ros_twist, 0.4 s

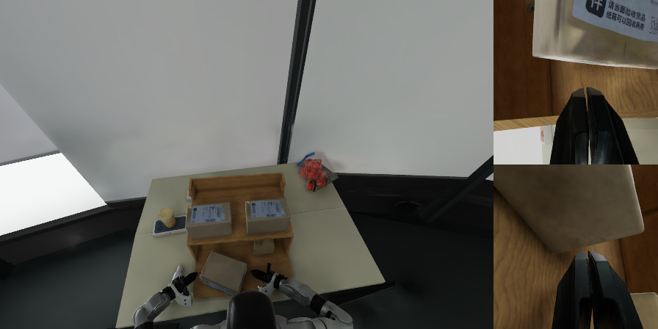R 237 -22 73, 45 85 -29, 54 1 84, 0. L 235 221 87, 64 -68 -35, -41 8 -91, 0. Camera -56 6 1043, 70 -3 -71, -5 -100 -1

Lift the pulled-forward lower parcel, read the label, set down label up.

right_twist: {linear: {x: -0.061, y: 0.048, z: 0.008}, angular: {x: 0.13, y: -0.25, z: -0.10}}
right_gripper: {position: 0.000}
left_twist: {linear: {x: 0.085, y: -0.039, z: -0.010}, angular: {x: -0.01, y: -0.26, z: -0.02}}
left_gripper: {position: 0.000}
